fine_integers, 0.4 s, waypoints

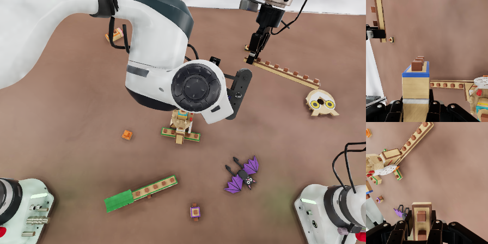R 483 -259 215, -55 18 -82, 62 -58 -54, 32. L 352 -90 262, 56 -20 -81, -75 29 -59, 32. Camera 5 1 790, 37 -2 -93, 2 -100 3
48336,-25876,21483,-23957,-11463,6076,3193,35197,-9038,26218,-15198,22085,-7132,3198

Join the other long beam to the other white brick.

42477,-17575,27765,-19644,-12997,6437,0,35267,-9444,25716,-15273,22048,-7147,26
